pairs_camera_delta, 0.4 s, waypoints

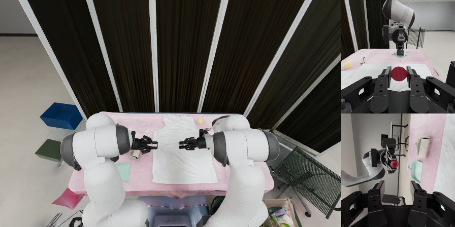R 71 209 1018, -99 12 3, 11 65 75, 45. L -103 209 1021, 99 8 14, 3 73 -68, 26. Camera 1085, 1 -69 -73

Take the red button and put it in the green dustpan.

R: position x=+169 y=+20 z=+2 rotation rx=+11.7 ry=+10.7 rz=-24.3 | L: position x=-110 y=+44 z=-20 rotation rx=-1.1 ry=-21.1 rz=+21.3 grip=-26
